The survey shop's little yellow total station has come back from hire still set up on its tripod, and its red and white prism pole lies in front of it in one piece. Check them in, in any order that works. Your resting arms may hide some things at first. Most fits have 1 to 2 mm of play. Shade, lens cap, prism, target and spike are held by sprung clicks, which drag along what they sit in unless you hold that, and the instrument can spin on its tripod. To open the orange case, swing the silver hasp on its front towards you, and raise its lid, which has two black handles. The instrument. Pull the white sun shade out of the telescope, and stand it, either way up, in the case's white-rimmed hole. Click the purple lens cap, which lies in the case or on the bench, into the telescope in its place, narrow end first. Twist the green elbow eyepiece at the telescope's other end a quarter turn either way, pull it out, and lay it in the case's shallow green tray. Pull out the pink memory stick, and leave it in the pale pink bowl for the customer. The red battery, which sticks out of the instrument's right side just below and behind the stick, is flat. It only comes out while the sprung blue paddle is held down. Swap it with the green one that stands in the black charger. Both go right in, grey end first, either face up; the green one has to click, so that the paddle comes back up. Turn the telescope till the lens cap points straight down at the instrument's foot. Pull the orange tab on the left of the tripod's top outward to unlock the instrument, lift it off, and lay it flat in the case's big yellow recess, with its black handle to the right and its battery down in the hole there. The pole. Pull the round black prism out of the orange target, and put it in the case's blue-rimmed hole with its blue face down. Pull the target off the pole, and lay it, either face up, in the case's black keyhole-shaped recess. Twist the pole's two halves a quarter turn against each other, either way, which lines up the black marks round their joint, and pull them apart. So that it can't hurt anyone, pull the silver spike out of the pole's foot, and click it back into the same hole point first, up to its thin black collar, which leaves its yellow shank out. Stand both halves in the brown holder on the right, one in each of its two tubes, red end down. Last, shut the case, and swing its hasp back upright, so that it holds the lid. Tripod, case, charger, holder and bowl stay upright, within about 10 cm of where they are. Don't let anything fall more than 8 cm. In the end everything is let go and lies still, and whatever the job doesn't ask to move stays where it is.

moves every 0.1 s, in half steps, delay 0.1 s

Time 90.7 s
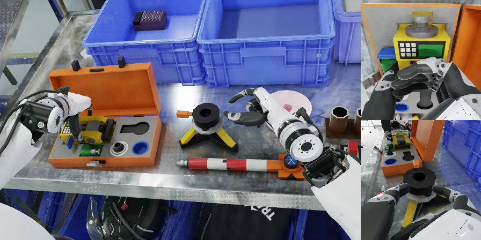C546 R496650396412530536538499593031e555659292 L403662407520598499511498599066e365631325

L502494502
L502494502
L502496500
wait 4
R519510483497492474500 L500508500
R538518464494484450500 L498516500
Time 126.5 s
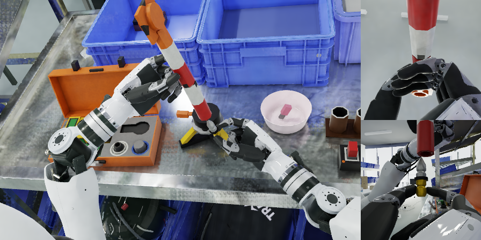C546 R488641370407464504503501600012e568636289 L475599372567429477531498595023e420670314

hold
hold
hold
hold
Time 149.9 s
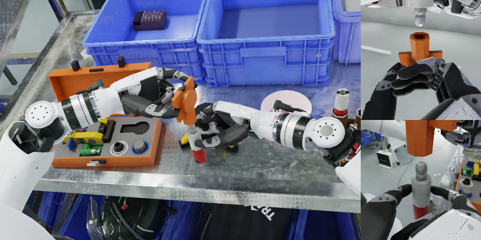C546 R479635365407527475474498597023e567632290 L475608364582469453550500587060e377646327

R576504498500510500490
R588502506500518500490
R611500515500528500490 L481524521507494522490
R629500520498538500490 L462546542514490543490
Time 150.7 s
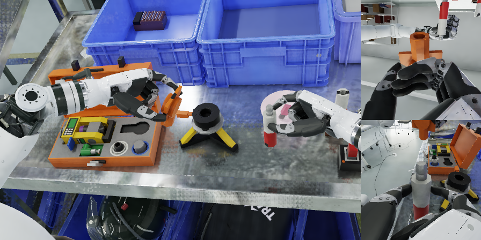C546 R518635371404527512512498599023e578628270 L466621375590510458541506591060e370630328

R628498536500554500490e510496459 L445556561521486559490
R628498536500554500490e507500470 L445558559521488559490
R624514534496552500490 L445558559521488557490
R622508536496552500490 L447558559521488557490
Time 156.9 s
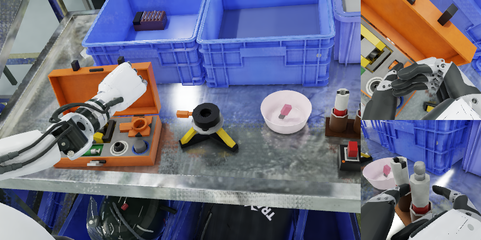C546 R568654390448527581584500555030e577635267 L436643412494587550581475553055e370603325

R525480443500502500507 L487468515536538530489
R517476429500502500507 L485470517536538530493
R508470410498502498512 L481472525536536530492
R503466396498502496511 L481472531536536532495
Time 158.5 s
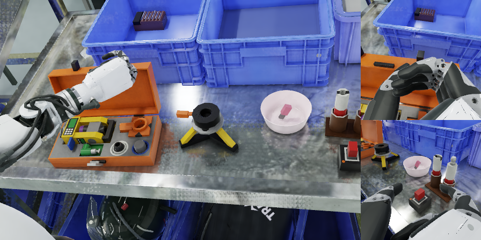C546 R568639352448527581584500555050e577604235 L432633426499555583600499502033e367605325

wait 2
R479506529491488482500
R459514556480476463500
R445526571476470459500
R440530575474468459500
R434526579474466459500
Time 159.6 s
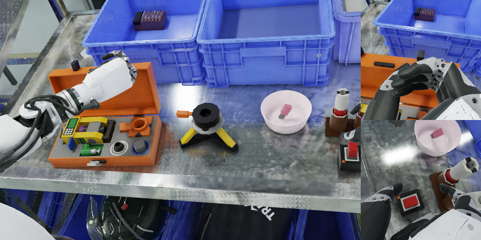C546 R552651376457581539549484586050e578627267 L432633426499555583600499502033e367605325

R422472592484464459493
R422476590484464457492
R422480590482464455495
R420492588480462455493
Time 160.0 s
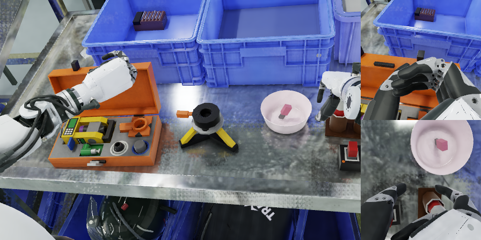C546 R543653390476595518526488596038e569623289 L432633426499555583600499502033e367605325

R418504586480464455495
R435528559487476471500
R452548534493486486500
R483540513498494494500
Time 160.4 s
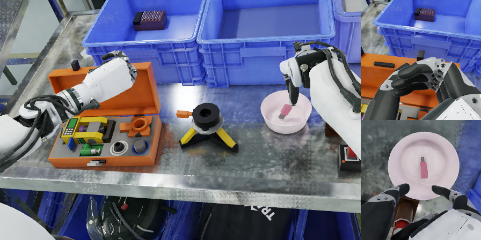C546 R531657404502600502502498600030e550616309 L432633426499555583600499502033e367605325

R494520502e492518506
hold
R498508498
R496504498
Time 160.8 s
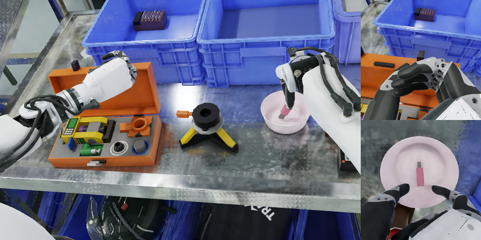C546 R530661406504600502500498600030e548619311 L432633426499555583600499502033e367605325

hold
hold
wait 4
R502518500
R502534500
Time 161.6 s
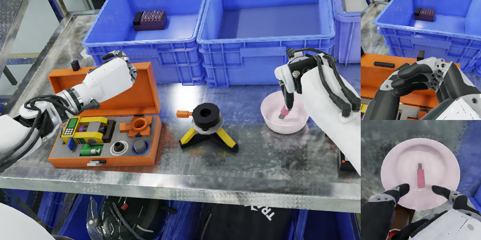C546 R529662406505600501500499600030e548619311 L432633426499555583600499502033e367605325

R504540500
R506536498
R504520498
R504510498
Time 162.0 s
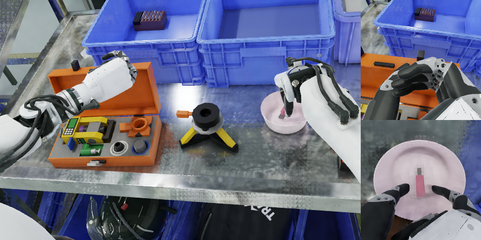C546 R529668406505600501499499600030e548622311 L432633426499555583600499502033e367605325

R504502500500500500475
R504502500500500500475
R504502500
R504502500
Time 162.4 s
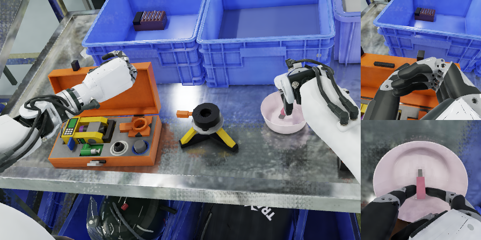C546 R529668406505600501499499600010e548623311 L432633426499555583600499502033e367605325

hold
R502492500
R502484500
R498486500501502514496
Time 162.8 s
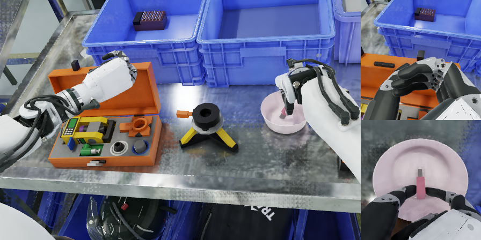C546 R530668406505600501499499600010e548623311 L432633426499555583600499502033e367605325

R494492502501500528496
R502504500500500532496
R504510498498502532496
R502514500499502530496
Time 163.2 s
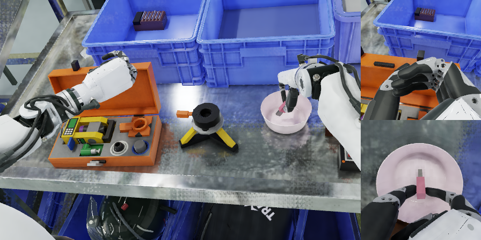C546 R529666406486599501499498600010e550624310 L432633426499555583600499502033e367605325

R500520500499500526496
R502516498499500514496
R502508498
R498498500500500500525
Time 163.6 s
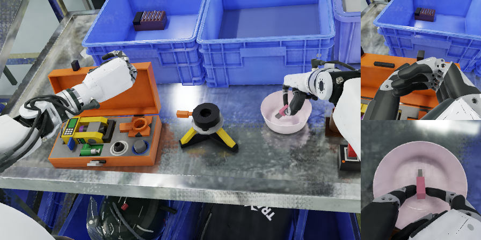C546 R529669406472596501500499600010e551627309 L432633426499555583600499502033e367605325

R498498502500500500525
R496498502500500500514
R496498500
R496498500
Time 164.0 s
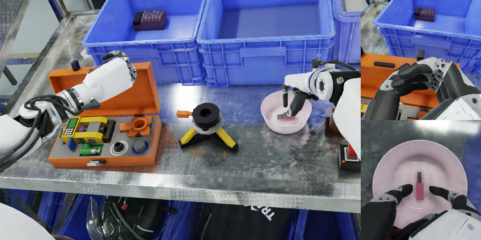C546 R529669406472596501500499600022e551627309 L432633426499555583600499502033e367605325

hold
hold
R498476500
R500452500
R498438502
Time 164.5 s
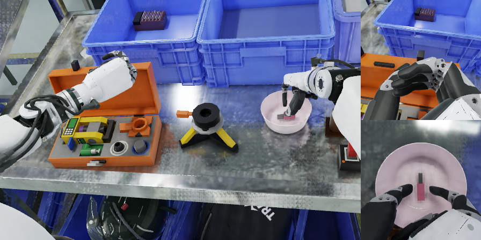C546 R529666406473596500500500600022e550626309 L432633426499555583600499502033e367605325

R498438502
R498462502
R500484502
hold
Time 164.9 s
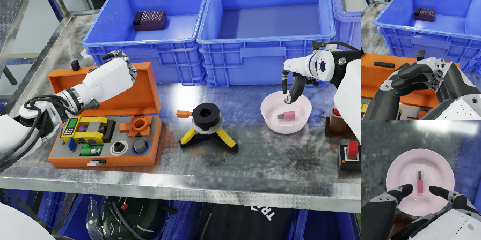C546 R529657406472596501500499600022e551621309 L432633426499555583600499502033e367605325

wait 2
R511476469500500510500 L499502518
R521454439501500518500 L498506536
R548440412501502522508 L502508536
R557436397499504526508 L505508528
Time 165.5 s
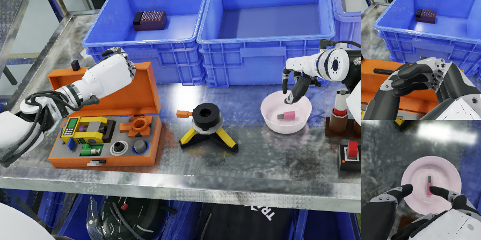C546 R528650398463593501498498600023e557621303 L431634431498555584600499502033e369607326

R563440389499506528516 L505504514
R563450387499504528514 L504502504
R566466381497504528519 L504500500500500498495
R566478379497506528514 L504500500500500498495
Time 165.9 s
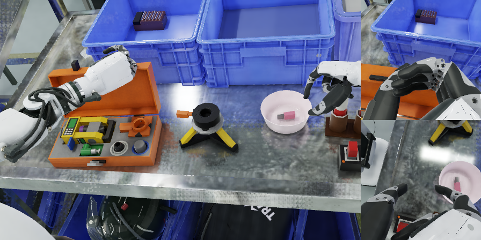C546 R536637377443582501498497600039e572621284 L431634433498555583600499503032e372608328

R559490393497506524511 L504500500500500500495
R552498413497506518507 L504498500500502500495
R534504452498504508505 L504498500500502500495
R521506483 L502498500500500500495
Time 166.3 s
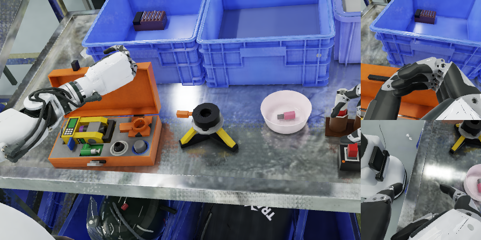C546 R544633358430572501500498600050e579621265 L432635433499555583600499502022e372608328

R504504498 L500500500500500500495
L500500500500500500495
L500498500500500500495
L498500500500500500495
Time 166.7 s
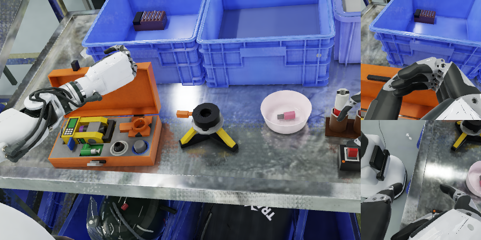C546 R545634357431572502500498600050e580620262 L432635433499555583600499502013e372608328

L498500500500500500495
L498500500500500500495
L498500500500500500495
L498500500500500500508
L497494486
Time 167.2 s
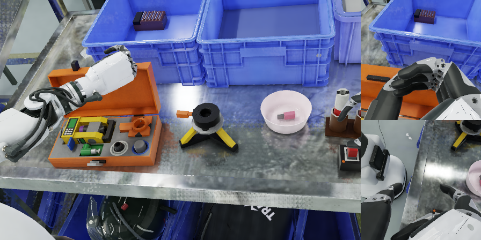C546 R546634357431572502501498600050e580620262 L432635433499555583600499502012e372608328

L495488472
L494484458500502500500
L494484452
L491488442502504500500
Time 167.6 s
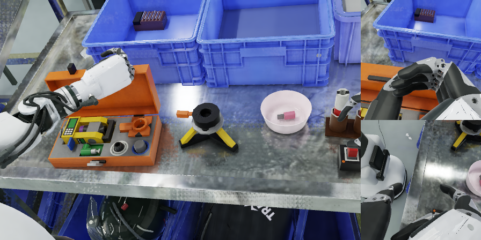C546 R546634357431572502501498600051e580620262 L431633427500555583600498501012e367605325

L491492432502506500500
L491500428
L491506428500504500500
L491514430500504500500
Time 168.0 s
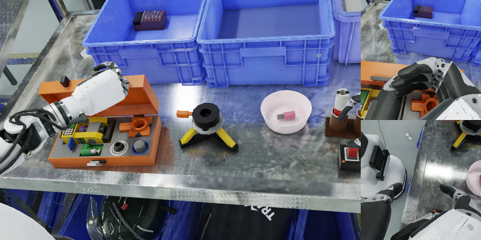C546 R546634357431572502501498600051e580620262 L430632414502555584600498498012e357603318

L491520432500504500500
L491528434500504500500
L491534436500506500500e460524470
L491542440e465528474
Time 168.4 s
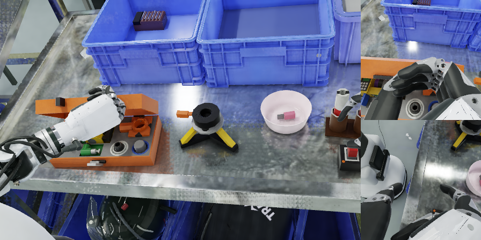C546 R546634357431572502501498600051e580620262 L428637400505555584600498495012e349604311

L491548444498504500500
L493556448
L494560452498504500500
L496568458
